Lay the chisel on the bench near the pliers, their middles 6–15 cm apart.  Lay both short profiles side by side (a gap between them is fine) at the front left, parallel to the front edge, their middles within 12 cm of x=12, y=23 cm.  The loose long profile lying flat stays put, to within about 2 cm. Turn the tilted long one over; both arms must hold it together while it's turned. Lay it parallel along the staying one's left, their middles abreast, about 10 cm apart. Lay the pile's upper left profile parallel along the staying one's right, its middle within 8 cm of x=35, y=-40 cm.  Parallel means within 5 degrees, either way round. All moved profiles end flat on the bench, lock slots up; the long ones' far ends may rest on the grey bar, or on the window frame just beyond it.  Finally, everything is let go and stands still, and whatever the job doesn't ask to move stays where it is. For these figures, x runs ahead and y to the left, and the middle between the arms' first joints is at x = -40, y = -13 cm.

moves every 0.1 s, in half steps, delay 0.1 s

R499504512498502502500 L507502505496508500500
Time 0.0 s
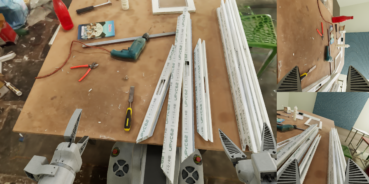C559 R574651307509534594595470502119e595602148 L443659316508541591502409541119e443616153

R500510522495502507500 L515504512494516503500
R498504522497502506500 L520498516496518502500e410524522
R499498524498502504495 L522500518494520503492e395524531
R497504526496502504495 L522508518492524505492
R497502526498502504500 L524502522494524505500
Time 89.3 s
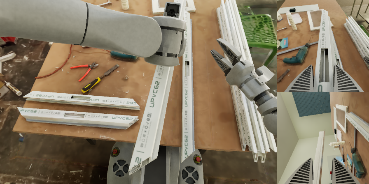C559 R568642387460497592486599497049e597644225 L520627377513571569598503479051e445520284

R517504510498496482495 L503524514
R520502514500496480500e513484525 L501530514502498500490
R520504514498496480500 L503530514504498500490
R513498509499496488500 L505518508
R513498507499496486494 L505518506
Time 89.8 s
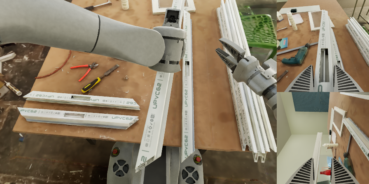C559 R573643390457505590503600495044e601639230 L521633381512569571598503481051e448524288

R517504508498496482494 L503522512
R521502512500496480500 L503528514502500500490
R522502514500496480500 L503528514504498500490
R513496509499498488500 L503518508
R515496508499498488495 L503520508
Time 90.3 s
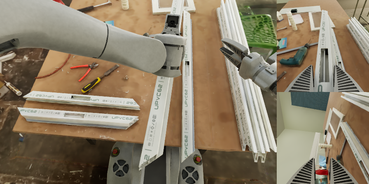C559 R577645392456513589518598494037e605635235 L522638383512568572598503482051e451528290

R517502510498496484495 L503522512
R522500514498496480500 L503528514502498502490
R524498514498496480500 L503528514
R515496508501498488500 L503520506
R515498508501498488495 L503520508502500500490
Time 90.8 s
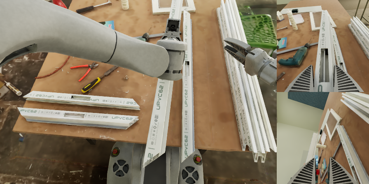C559 R582646395456521587531595493033e607630240 L522643387510567573599503483051e454532292

R517504510498496482495 L505522512
R522498514498496480500 L503528512504498500490
R524496514498496480500 L505528514
R515496508499498488500 L503520508
R513496509499498488500 L503520508
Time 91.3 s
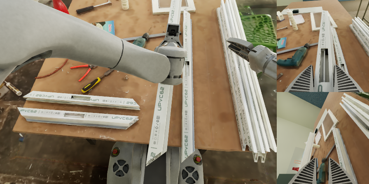C559 R586648397457529585544589492028e609627244 L523648389510565575599503485051e457536295

R515506508498498482500 L505522512502498500490e521516504
R521502512498498480500 L503528512e525520505
R519502512498496480500 L507528509502500500490
R513496509499498488500 L505520506
R511494509499498488494 L505520508502500500490
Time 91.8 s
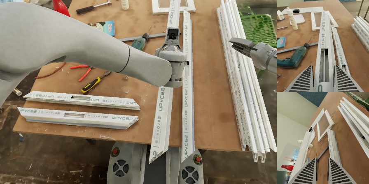C559 R590651399460537584557582491028e609623248 L523653392509564576599503486051e461540296

R515506508498498482494 L505522512504498500490
R517504510498496480500 L503528512
R517504510498496480500 L503530512
R509496509499498490500 L503520508
R507498507499498490500 L505520506502500500490
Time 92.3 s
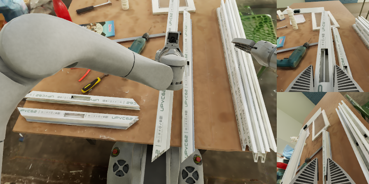C559 R594652401464544582568573491021e609620252 L524658396508563577599503487051e464546297

R511510507496498482500 L505524508
R513508511496498478500 L503530510502498500490
R509504511498498482500 L503528510
R507504511498496482500 L503528510
R509510509496496480500 L505530510502500502490
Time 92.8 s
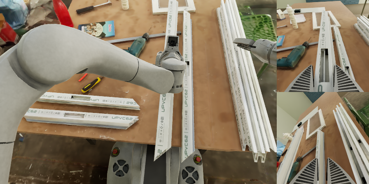C559 R597655403470552580579561490021e609617256 L524664398507562578599503489051e467552299

R509506511496498480500 L505530510
R509506509496498480500 L505530508
R507508509498498480500 L503528508502500500490
R507508511498498478500 L503532506
R507510511496496478500e484496524 L505532508
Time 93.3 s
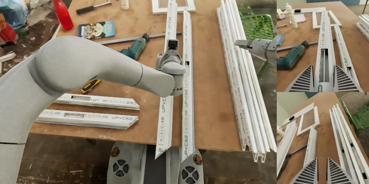C559 R600659404478559578588547489021e608615259 L525670401506560580599503489051e469558299

R503502512496496484500 L503524506
R501504510498498484500 L502526504
R509510511498498478500 L503530506500500502490
R507512511496498478500 L503534506
R505502512496498484500 L504530502
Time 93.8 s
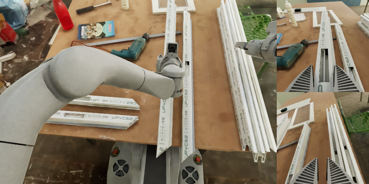C559 R603663406489565575596528490021e605614264 L525676404506559580599503490051e472565300

R505504510498498482500 L502528500
R509508509498498480500 L502526502
R505508510496498482500 L502526502
R505504510496500484500 L502526502
R503502508499500488500 L502520500
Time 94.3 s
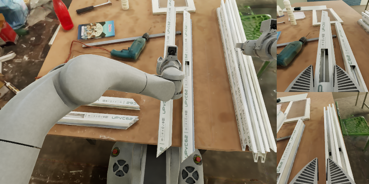C559 R606666408499569573599512490021e602613267 L525681406506559580599503491051e473570299

R500506504499498494500 L502516498
R500508504500498496500 L502514498
R501508506500500496500 L500514498
R499508506 L500512498
R500506504502500496500 L502510498
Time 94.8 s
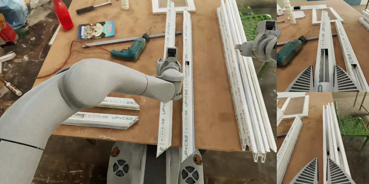C559 R606669409502570572599507490021e601613268 L525684406506560580599503491051e474572299

R502506504 L502510498
R500512500500500496500 L502510498
R502512500 L500512498500500500490
R500512500 L502512498
R500512500498500496500 L502510500
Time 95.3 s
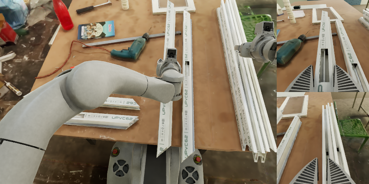C559 R607670410504569572599504490021e600614268 L525686407506560580600503491051e475574299

R500514500 L502506502
R500508502 L500508500
R500506504500498498500 L502510498
R498506504 L502510498
R500504504502500496500 L502510498
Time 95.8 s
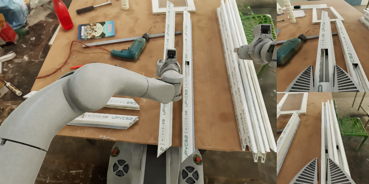C559 R607674409505570571600502491021e599614269 L526687407506559580600503491051e475576299

R500502504 L500508498
R496504500 L502506496
L502504498
L500504498
L500504498
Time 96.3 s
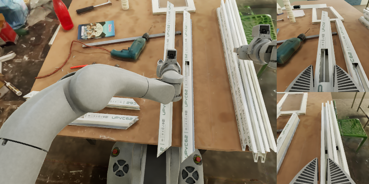C559 R607674410506570571600501490021e599614269 L526687407506559580600503491051e475576299

hold
hold
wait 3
R500512504 L500512500
R501524506 L500524498
R500524504 L500526498502502500490
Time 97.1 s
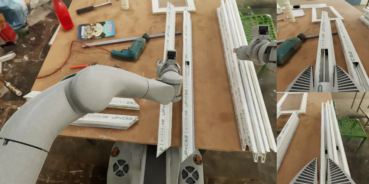C559 R607675410507570572600500490021e598615269 L525689407506559580599503491051e475578299

R500522502 L502526498
R500522500 L502524500
R498520500 L502518500
R498520500 L502520500
R498522500 L502524502
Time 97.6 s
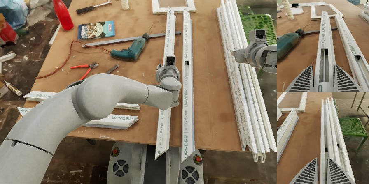C559 R607680411507569572600500490021e597616269 L525696406506559580599504489051e476583298

R500516498 L502516502e494526499
R500518498 L502516500e492524501
R500522498 L490522501
R498516498498500502478 L492518499500498502514
R498506500498500502478 L500504500502500500514
